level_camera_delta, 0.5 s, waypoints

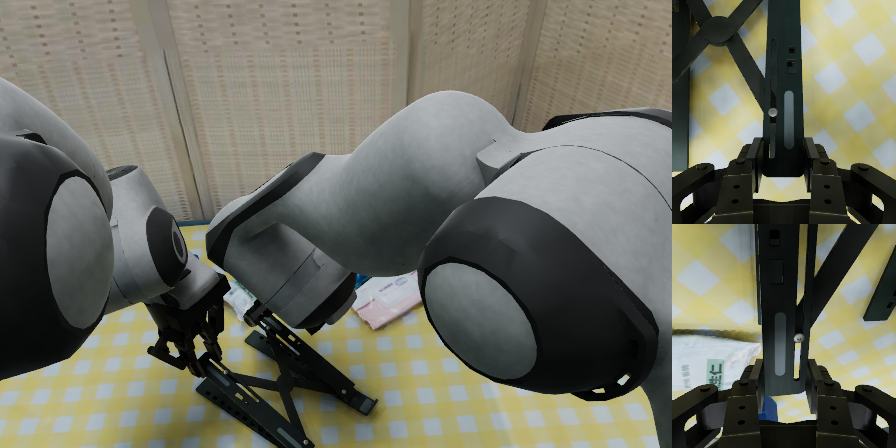R -155 694 588, -52 82 23, -53 -10 -84, 27. L -229 692 495, 19 97 -13, -56 0 -83, 26. Camera 798, -3 65 76, 100 4 0

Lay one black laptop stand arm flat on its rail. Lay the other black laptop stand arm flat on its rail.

R486545507490499486474 L490545511490498484474
